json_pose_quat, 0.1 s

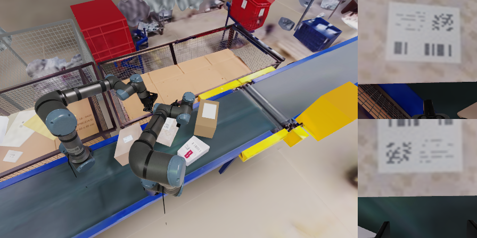R 454 -335 570, -2 16 -99, 100 -2 -3, 88. L 454 -98 583, -11 -28 -95, -99 -3 12, 0. Camera -150 -550 1628, 50 19 -85, 35 -94 0
{"right": {"position": [0.454, -0.335, 0.570], "rotation": [0.065, -0.712, -0.698, -0.049], "gripper": 0.088}, "left": {"position": [0.454, -0.098, 0.583], "rotation": [0.139, 0.714, -0.684, 0.056], "gripper": 0.000}}

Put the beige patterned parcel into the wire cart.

{"right": {"position": [0.452, -0.328, 0.526], "rotation": [0.066, -0.713, -0.697, -0.048]}, "left": {"position": [0.450, -0.101, 0.539], "rotation": [0.138, 0.714, -0.684, 0.061]}}
